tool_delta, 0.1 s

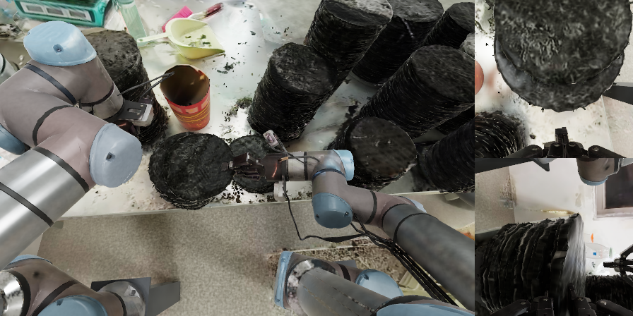R -6 602 260, -93 34 11, -34 -94 5, 18. L -248 541 292, 0 100 0, -14 0 -99, 0. Camera 749, 4 90 44, 100 -4 0

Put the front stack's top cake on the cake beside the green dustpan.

R500505498500500500482 L500500500500500500501
